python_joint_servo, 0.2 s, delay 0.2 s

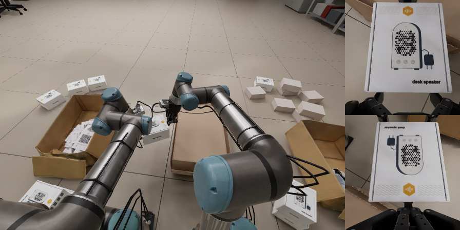R joints 103 -78 88 -97 -74 79, 498 101 256, -12 26 -96, 91 41 0, 0. L joints 83 -103 116 -111 -102 -121, 426 262 246, 10 -21 -97, -91 -41 0, 88. Camera -87 50 948, 69 3 -72, 6 -100 1
right.servo_j([1.803, -1.356, 1.532, -1.690, -1.289, 1.379])
right.gripper.move(0.000)
left.servo_j([1.457, -1.792, 2.033, -1.938, -1.772, -2.119])
left.gripper.move(0.088)

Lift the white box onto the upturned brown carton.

right.servo_j([1.743, -1.409, 1.595, -1.697, -1.281, 1.367])
left.servo_j([1.383, -1.780, 2.025, -1.947, -1.778, -2.145])
